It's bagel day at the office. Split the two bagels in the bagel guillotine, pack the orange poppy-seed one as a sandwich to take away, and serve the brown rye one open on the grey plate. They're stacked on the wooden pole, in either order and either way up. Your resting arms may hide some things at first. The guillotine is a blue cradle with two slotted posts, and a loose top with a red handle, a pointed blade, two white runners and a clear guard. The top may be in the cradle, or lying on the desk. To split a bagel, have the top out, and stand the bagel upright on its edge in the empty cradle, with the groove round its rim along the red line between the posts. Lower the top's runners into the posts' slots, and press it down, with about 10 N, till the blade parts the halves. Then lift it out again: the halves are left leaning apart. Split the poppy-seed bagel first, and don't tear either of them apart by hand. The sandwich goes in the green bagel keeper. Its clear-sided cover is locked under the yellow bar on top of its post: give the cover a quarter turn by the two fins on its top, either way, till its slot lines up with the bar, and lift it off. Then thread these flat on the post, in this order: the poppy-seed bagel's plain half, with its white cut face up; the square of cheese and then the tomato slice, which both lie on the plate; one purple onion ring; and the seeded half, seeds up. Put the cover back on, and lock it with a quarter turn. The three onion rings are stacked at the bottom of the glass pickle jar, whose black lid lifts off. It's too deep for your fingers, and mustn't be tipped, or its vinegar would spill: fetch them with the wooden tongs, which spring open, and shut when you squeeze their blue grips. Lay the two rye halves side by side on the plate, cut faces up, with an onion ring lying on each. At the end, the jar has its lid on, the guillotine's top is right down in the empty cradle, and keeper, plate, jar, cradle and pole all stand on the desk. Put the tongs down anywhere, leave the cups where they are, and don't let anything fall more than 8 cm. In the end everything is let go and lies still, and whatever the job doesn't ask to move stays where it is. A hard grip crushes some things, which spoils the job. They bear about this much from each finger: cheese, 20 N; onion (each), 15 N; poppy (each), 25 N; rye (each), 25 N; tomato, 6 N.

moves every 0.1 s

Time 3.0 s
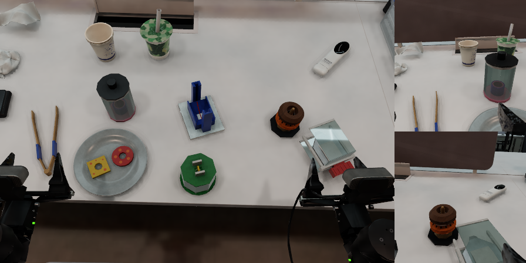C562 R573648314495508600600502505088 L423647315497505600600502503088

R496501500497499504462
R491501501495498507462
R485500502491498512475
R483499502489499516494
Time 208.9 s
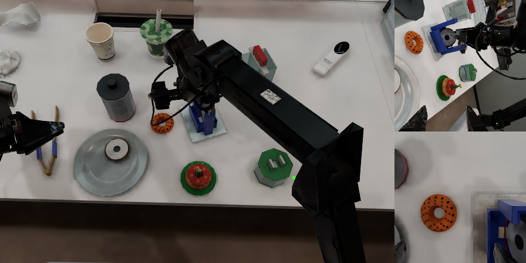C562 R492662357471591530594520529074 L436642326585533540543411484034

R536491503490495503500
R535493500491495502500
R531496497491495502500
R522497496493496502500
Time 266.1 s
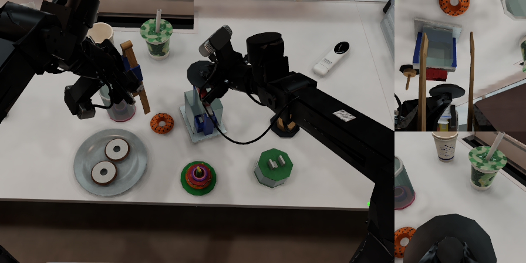C562 R506645367433549556564500577020 L473630348545584531444500583044

L476500522498498500500
L476502522498498499500
L477503521498498499500
L479503519
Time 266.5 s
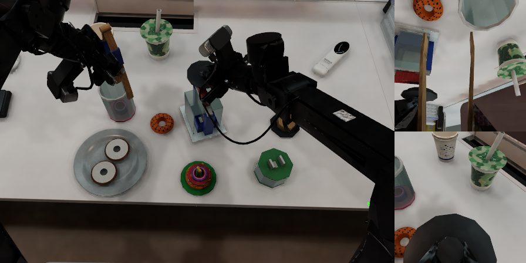C562 R506645367433549556564500577020 L461631358543584532440501580044

L486502512499500499500
L491506508499500499500
L492508508
L493509509499499499500
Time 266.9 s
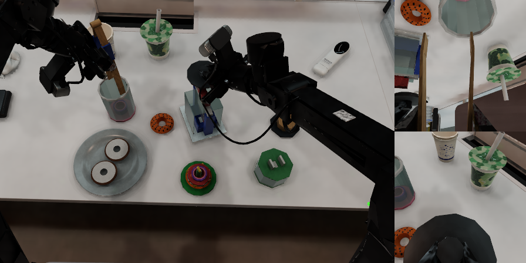C562 R506645367433549556564500577020 L456633362543584532438501579044

L493507508
L496505506
L497506505
L497505505
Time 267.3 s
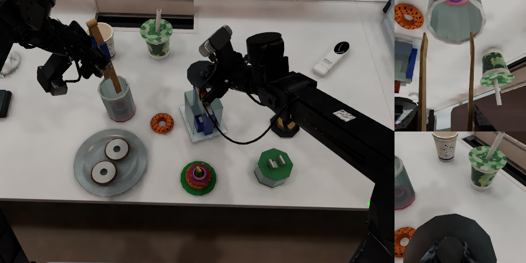C562 R506645367433549556564500577020 L454635365542585533437501578044

L497504505500500499500
L498504505
L499504503
L500504501
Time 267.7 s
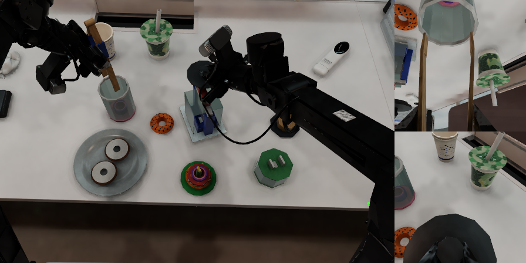C562 R506645367433549556564500577020 L453636366542584534437500578044

L501502500
L502502500
L501502500
hold
hold
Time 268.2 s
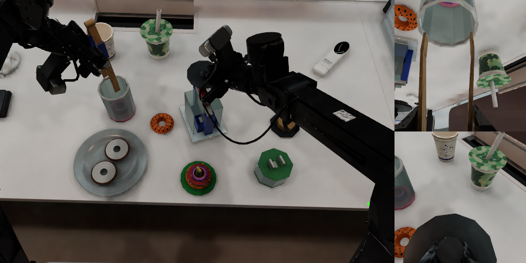C562 R506645367433549556564500577020 L453636366542584533437501578044

hold
hold
hold
L500502500499499500487
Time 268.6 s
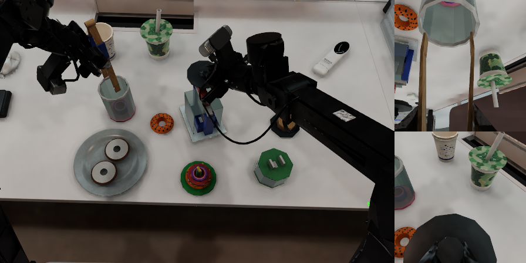C562 R506645367433549556564500577020 L453636366543584533437501578044

L500505500499499499487
L501514500499500500492
L501521500
L501526502500499501500
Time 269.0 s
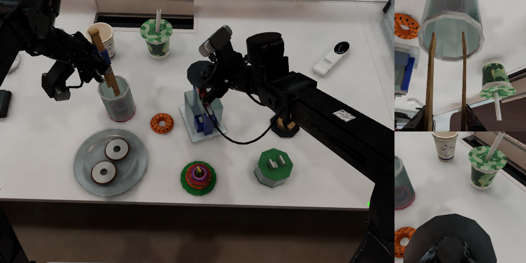C562 R506645367433549556564500577020 L453644366543585530437504578032

L501525503501499502500
L502522503
L501512503501499502500
L500508503
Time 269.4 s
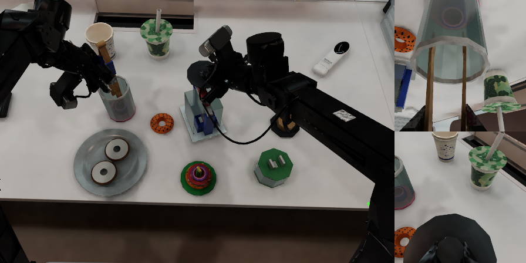C562 R506645367433549556564500577020 L454651366542586530437503578032

L499510502
L500513501
L500511501500499502500
L500508502
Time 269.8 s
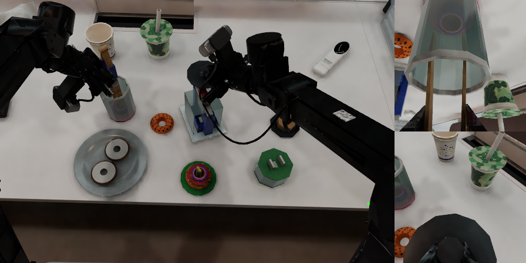C562 R506645367433549556564500577020 L454655367541586530437503578032

L499508501
L499510501
L499510501
L499508501
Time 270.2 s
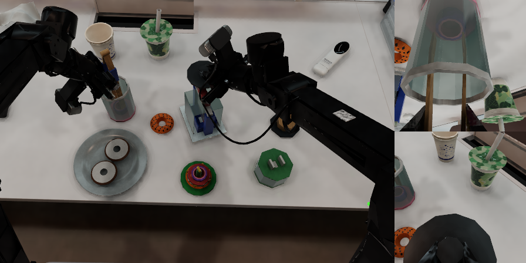C562 R506645367433549556564500577020 L454658367541586530437503578032

L499504501
L499502501
L499502500
L499502501
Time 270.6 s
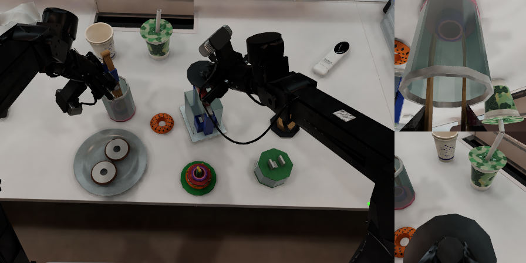C562 R506645367433549556564500577020 L454659367541586530437502578032

L499502500
hold
L500501500499500501511
L500501500499500501511
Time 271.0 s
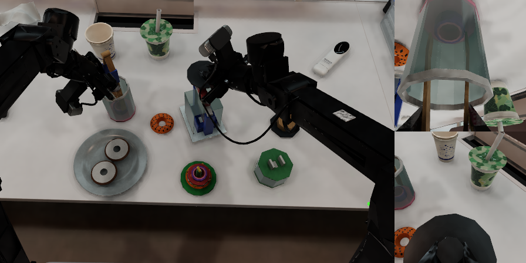C562 R506645367433549556564500577020 L454659367540587530437502577040

L499504500499500501506
L500507500
L500509500
L500506500
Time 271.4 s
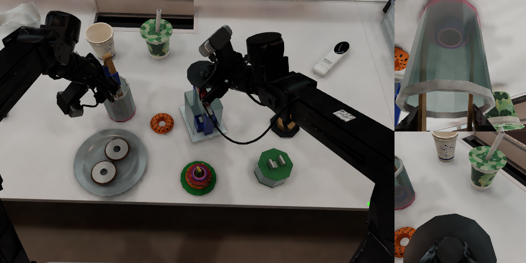C562 R506645367433549556564500577020 L453661367539587529437502577044

L500502501
hold
hold
L500500501501500500487
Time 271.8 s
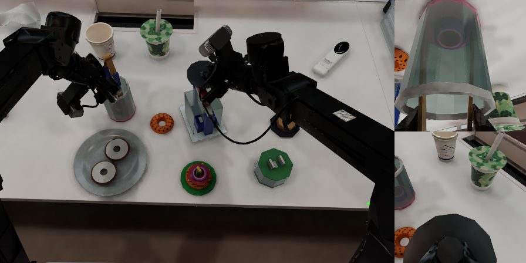C562 R506645367433549556564500577020 L453662367539587530437502577041

L500500500501500500487
L500500500500500500492
L500500500500500500495
L500500500500500500495
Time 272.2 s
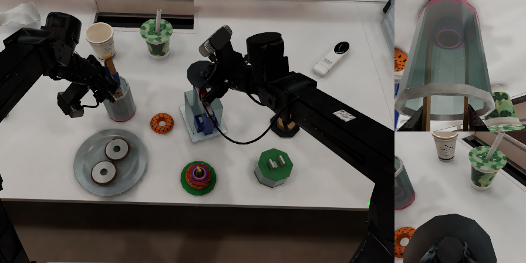C562 R506645367433549556564500577020 L453662367539587530437502577036

hold
L500500500500500500506
hold
L499484500
L499469499501501499500
L498459498502501498500
L498456495502501496500
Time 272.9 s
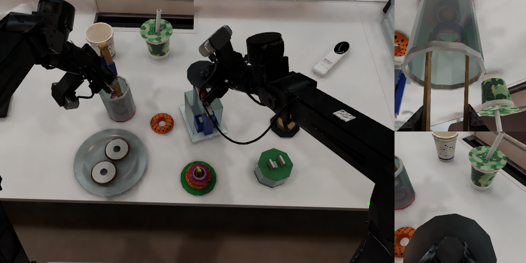C562 R506645367433549556564500577020 L453651367540586531437501578036

L498452495501501497500
L499450494
L500462489
L500477483497500500500
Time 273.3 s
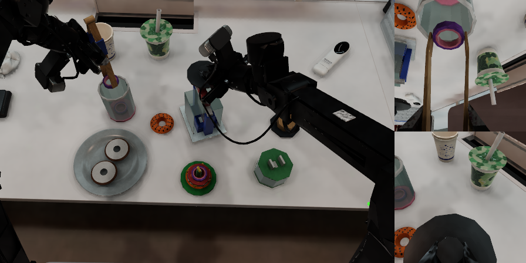C562 R506645367433549556564500577020 L452635367541584534437500578036

L501492472497500500500
L502497464
L502500467500499500500
L502508472
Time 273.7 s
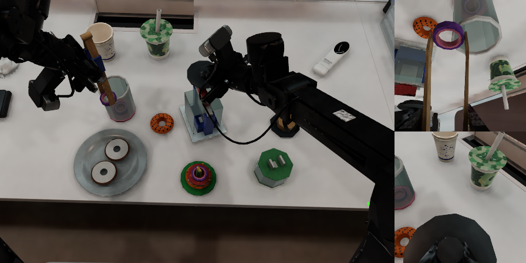C562 R506645367433549556564500577020 L453634354541586531437503578036

L501515472500499500500
L502515474
L502519477501499500500
L502522479
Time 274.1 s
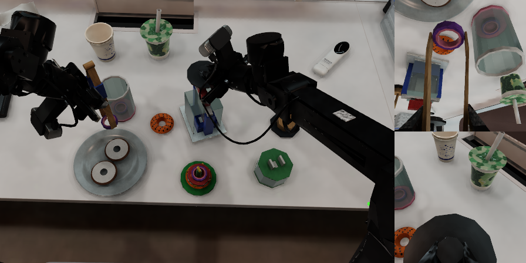C562 R506645367433549556564500577020 L454642342540587529436503577036

L501522482501499501500
L501512491
L501512496
L501514498501499500500
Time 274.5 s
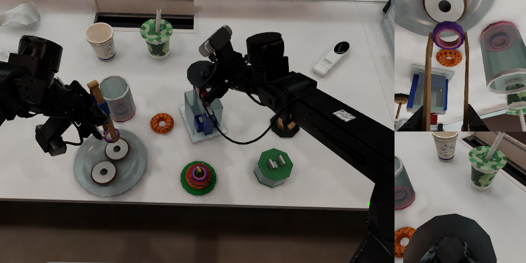C562 R506645367433549556564500577020 L454648338539587530436503577036

L500514497
L500511498
L500508499
L501507499
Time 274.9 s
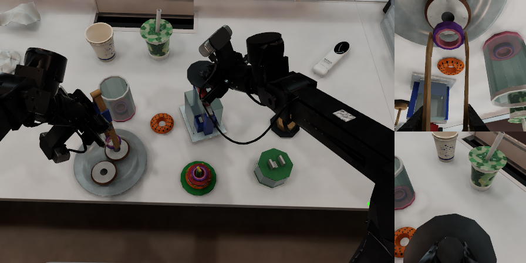C562 R506645367433549556564500577020 L454653336539587530436503576036

L501506499
L501506499500499500500
L500506499
L500505499
